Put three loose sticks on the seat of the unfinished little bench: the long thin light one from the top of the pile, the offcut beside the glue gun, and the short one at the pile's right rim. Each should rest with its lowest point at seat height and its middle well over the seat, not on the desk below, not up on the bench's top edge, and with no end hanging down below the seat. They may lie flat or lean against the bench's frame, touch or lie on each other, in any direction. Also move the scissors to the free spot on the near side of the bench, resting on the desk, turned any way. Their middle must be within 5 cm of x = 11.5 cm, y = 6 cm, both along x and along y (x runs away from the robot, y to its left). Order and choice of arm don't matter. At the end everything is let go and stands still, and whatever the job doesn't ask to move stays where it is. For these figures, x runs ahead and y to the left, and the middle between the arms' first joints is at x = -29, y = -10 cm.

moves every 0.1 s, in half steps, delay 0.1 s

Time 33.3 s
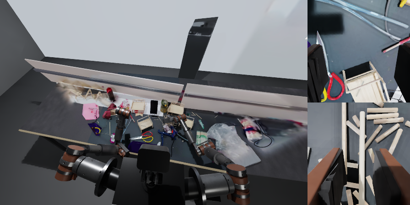C552 R548815432487585552597500524019e598759329 L441768393497598520483480596047e438762336

R502504500
R502504500500502500500
R502506500
R500506500
R500506500
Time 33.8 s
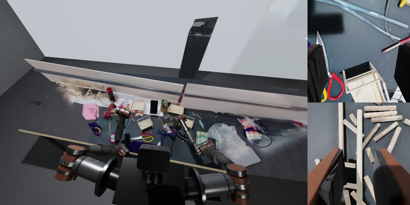C552 R549816432488585552597500523019e598759329 L441768393497598520483480596047e438762336

R502506500
R500506500
R500506500
hold
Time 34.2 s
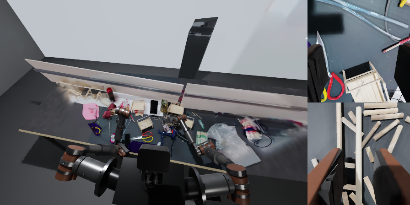C552 R549817432488585552597500523019e598759328 L441768393497598520483480596047e438762336

R502502500
R502504500
R500506498
R500506498
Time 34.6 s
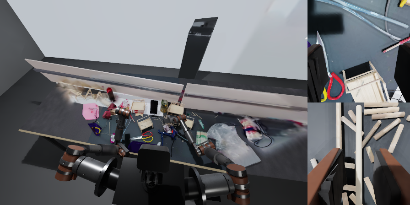C552 R549817432488585552597500523019e598759328 L441768393497598520483480596047e438762336

R500506500
R500506500
R500504500
R500500500
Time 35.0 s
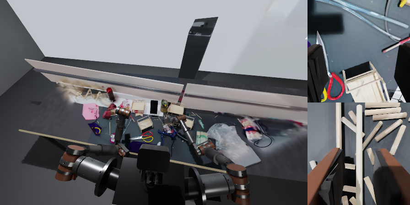C552 R548818433487584552597500523019e598759328 L441768393497598520483480596047e438762336

R500500500
hold
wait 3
R500498500500500500492
R500496500500500500492
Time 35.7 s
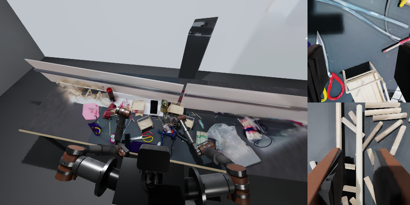C552 R548817433487584552597500523015e598759328 L441768393497598520483480596047e438762336

R500496500500500500485
R500498500500500500487
hold
hold
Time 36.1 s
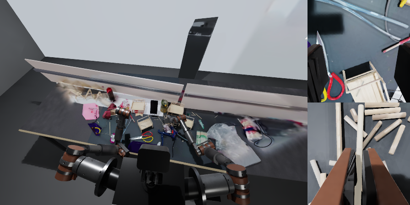C552 R548817433488585552597500523004e598759328 L441768393497598520483480596047e438762336

hold
R500484500
R500470500
R490444497
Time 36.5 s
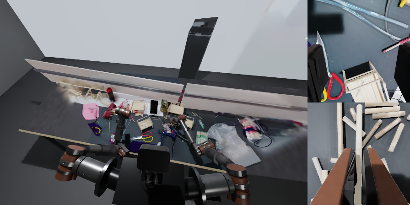C552 R548815432488585551597500523004e598759329 L441768393497598520483480596047e438762336

R477422494
R455412489504484500497
R436412483504468498497
R425420478504464498497
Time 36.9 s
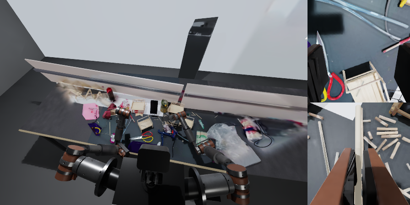C552 R540798429483585550594499534004e596756332 L441768393497598520483480596047e438762336

R415422477504464500497
R413426473504464498497
R413426473506464497497
R450456485504478500497
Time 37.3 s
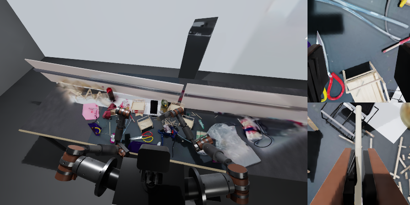C552 R522783423471584546581496558004e593751335 L441768393497598520483480596047e438762336

R488486497
hold
hold
hold
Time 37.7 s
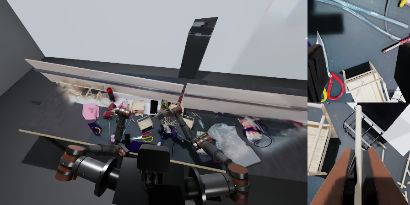C552 R520780423469583546580496560004e591749337 L441768393497598520483480596047e438762336

R492502499500496500497e496496500
R471510495500486498497e484492502
R446520488500472496497e472488503
R423526480500462496497e464482502
R411528475502456496497e458478503
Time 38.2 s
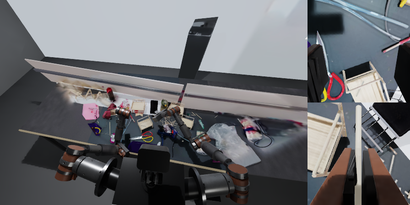C552 R510785421464584540567494574004e587747337 L441768393497598520483480596047e438762336

R408528470504454498497e456478501
R412526465504456500497e458480499
R424522466504462500497e462480498
R441516474504470500497e470482499
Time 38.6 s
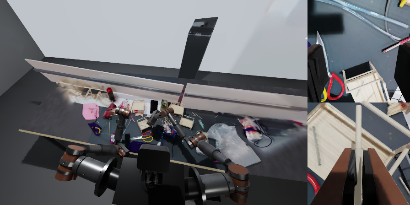C552 R492791414454584529539490592004e579743337 L441768393497598520483480596047e438762336

R464508484502482500497e480488500
R485502494500494500497e492494501
hold
hold
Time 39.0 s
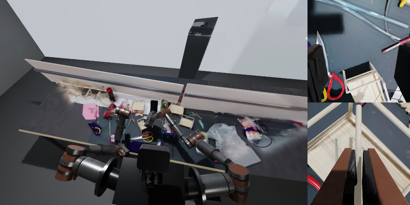C552 R488792412451583526532489594004e576741337 L441768393497598520483480596047e438762336

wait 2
R500512500
R500524500
R500528500
R500528498
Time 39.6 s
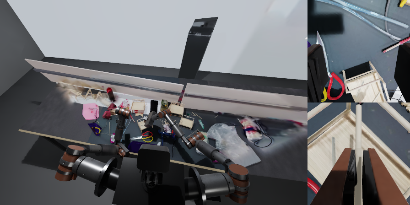C552 R488795412451583526532489594004e576742336 L441768393497598520483480596047e438762336

R500530498
R500530498e511500505
R502530498e511498507
R502518502
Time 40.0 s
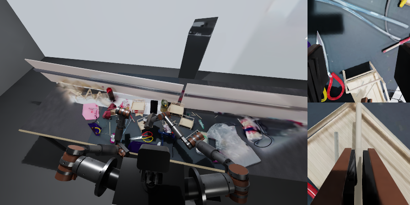C552 R487801411451583526532489594004e576742336 L441768393497598520483480596047e438762336

R500506500500500500514
R500500500500500500509
hold
hold
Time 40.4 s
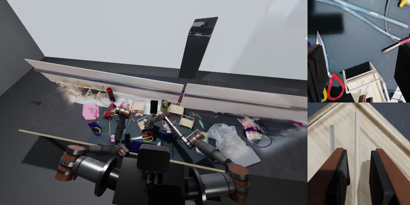C552 R487802412451583526532489594013e576742336 L441768393497598520483480596047e438762336

hold
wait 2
R500482500
R500462500
R498428500502500500506
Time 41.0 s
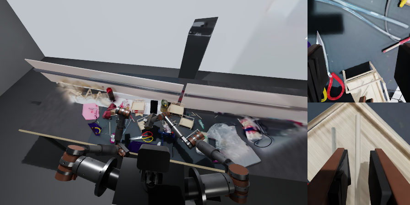C552 R487799411451583526532489594013e577740338 L441768393497598520483480596047e438762336

R500404502502500500506
R531402507497494486500e515442545
R561410507493488473500e512414557
R541442512498492482500
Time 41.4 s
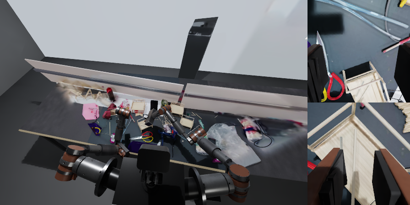C552 R494780411459589521526490596019e579734343 L441768393497598520483480596047e438762336

R509480509
hold
hold
hold
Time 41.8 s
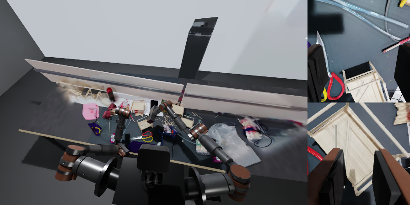C552 R495777412460589521525489596019e581729346 L441768393497598520483480596047e438762336

hold
R529522507499498492500e510502503
R609574526497494476500e539508510
R704626540493488458500e576516516
R773652535488484447500e600520517
R793640517482482448500e606518513
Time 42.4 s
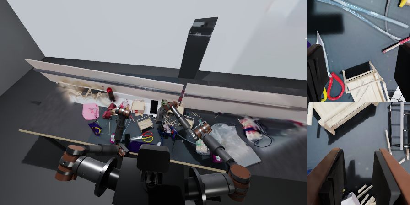C552 R532800418484598514512488599019e592731348 L441768393497598520483480596047e438762336

R762608500481486458500e593514506
R672562493487492475500e563508501
R572524494495498490500e526502501
R512504499
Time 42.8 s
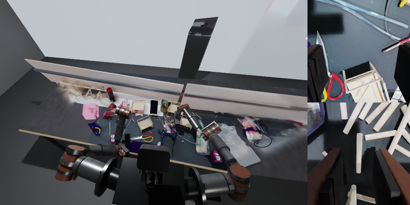C552 R570816418505600504503496600019e606733349 L441768393497598520483480596047e438762336

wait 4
R502502500
R502504500500502500500
R502504500
R502504500498502500500
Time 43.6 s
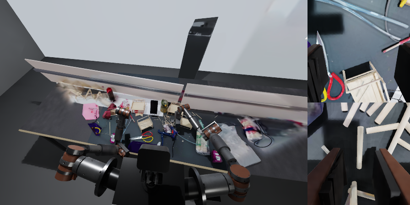C552 R570816418505600504504496600019e606733349 L441768393497598520483480596047e438762336

R502504502
R500504502500502500500
R500504502502504500500
hold
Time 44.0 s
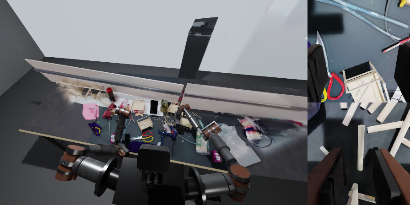C552 R571817418505600503505496600019e606733350 L441768393497598520483480596047e438762336

R502504500
R500504500
R500504500
hold
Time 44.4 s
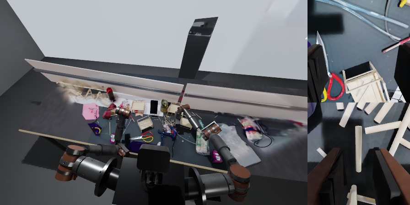C552 R571817418505600504506496600019e606733349 L441768393497598520483480596047e438762336

R500502500
R500504500
R500506500
hold
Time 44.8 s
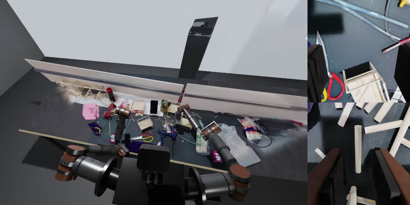C552 R571818418505600504506496600019e606733349 L441768393497598520483480596047e438762336

R500504498
R500504500
R500504500
hold
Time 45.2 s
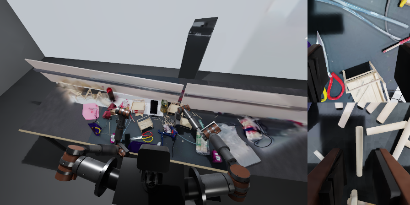C552 R571819418505600504506496600019e605733349 L441768393497598520483480596047e438762336

R500504500
R500506500
R500504500
R500500500
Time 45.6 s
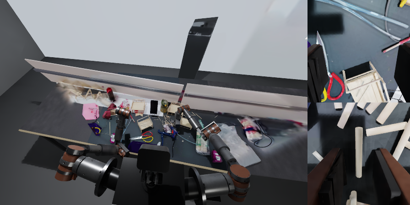C552 R571819418505600504506496600019e605733349 L441768393497598520483480596047e438762336

hold
R500500498
R502498498
R502496500
hold
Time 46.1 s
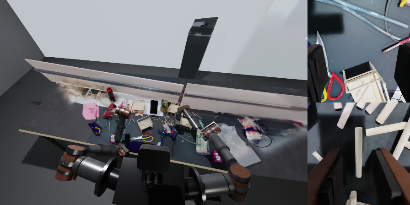C552 R571819418505600504506496600019e605734349 L441768393497598520483480596047e438762336

hold
hold
R500502500500500500492
R500502500500500500492
R500502500500500500485
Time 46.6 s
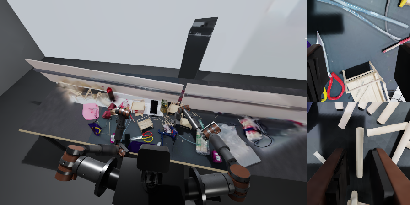C552 R571819418505600504506496600013e605734349 L441768393497598520483480596047e438762336

R500500500500500500487
hold
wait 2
R500486500
R500470500
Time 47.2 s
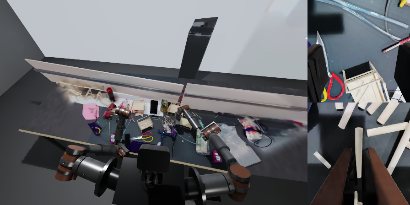C552 R571818418505600504506496600004e606733349 L441768393497598520483480596047e438762336

R488444501
R476422501
R454414503515494506497
R434414503530492513497
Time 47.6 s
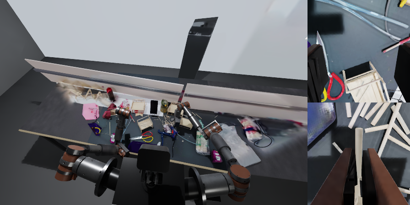C552 R564803419502600509505491599004e608732350 L441768393497598520483480596047e438762336

R464456498519494508497
R492492497
hold
hold
